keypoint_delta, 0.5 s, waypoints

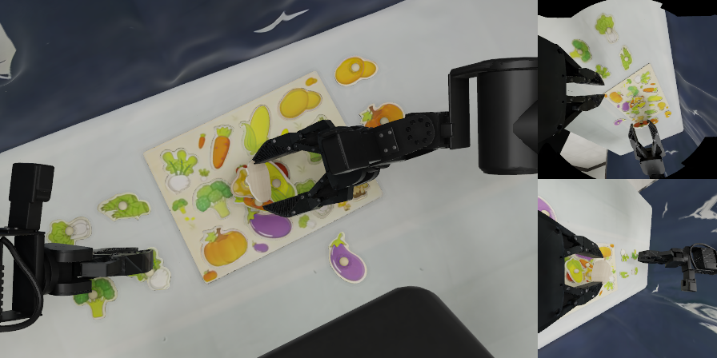R -6 976 218, -79 59 -14, -27 -13 96, 58. L -174 985 113, 57 80 18, 82 -55 -16, 25. Camera 1088, 0 98 22, 100 0 0

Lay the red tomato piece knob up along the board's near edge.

R517545518469398470464379438 L534538518561365528595403538
